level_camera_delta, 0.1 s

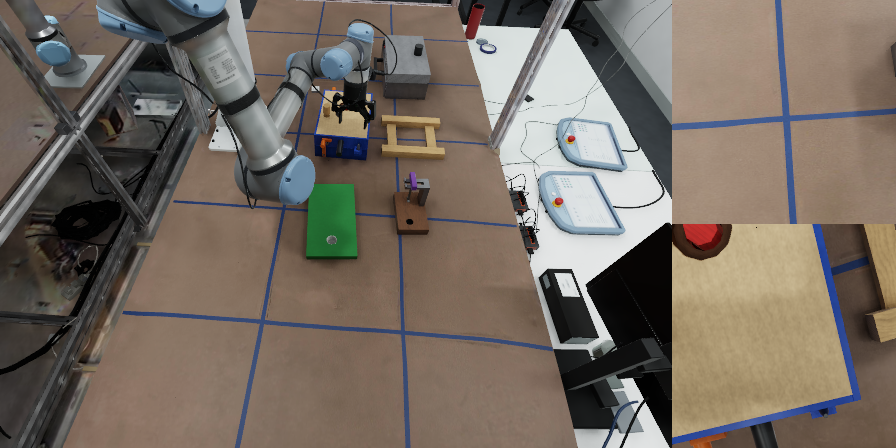R 67 820 1005, -2 100 -8, 94 -1 -34, 88. L 215 738 1932, 12 99 -3, -15 -1 -99, 88. Camera 986, 1 82 58, 100 -1 0

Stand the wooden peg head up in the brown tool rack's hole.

R433479598507479500500
